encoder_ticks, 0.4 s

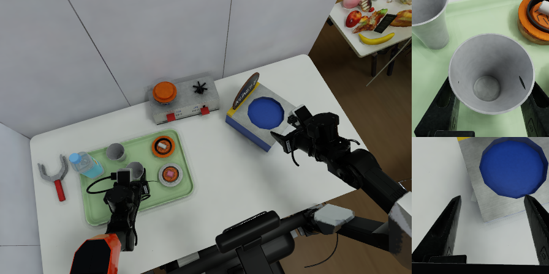R joints 12 74 -59 24 1 0, 289 -267 200, 75 16 -64, 21 -98 -1, 62. L joints -17 100 -21 -53 -1 0, 360 216 50, 82 -27 -50, -30 -95 1, 49. Camera 91 58 903, 34 -13 -93, -35 -94 0
2188,2887,1373,2320,2057,2048,62,1849,3181,1810,1441,2034,2048,49

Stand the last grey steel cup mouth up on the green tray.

2191,2885,1370,2326,2050,2050,63,1850,3182,1811,1439,2034,2050,13
